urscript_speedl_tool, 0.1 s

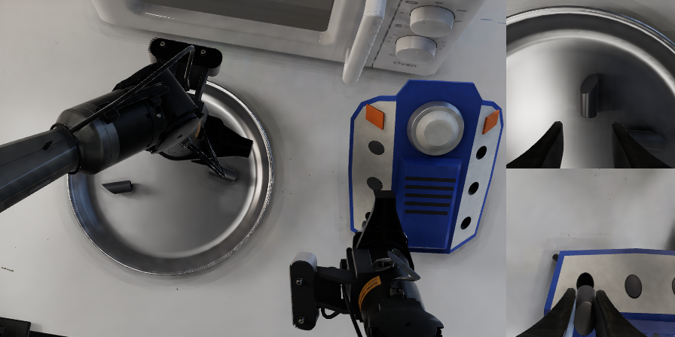R 131 803 105, 4 83 56, -1 -56 83, 13. L -79 844 227, 3 99 12, 97 0 -26, 33. Camera 893, 0 98 22, 100 0 0

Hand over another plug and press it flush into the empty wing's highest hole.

speedl(in_tool([-0.002, -0.005, 0.014, -0.02, -0.05, -0.05]), a=5) # right
rq_move(235) # right
speedl(in_tool([-0.001, 0.000, 0.012, 0.00, 0.00, 0.00]), a=5) # left
rq_move(168) # left
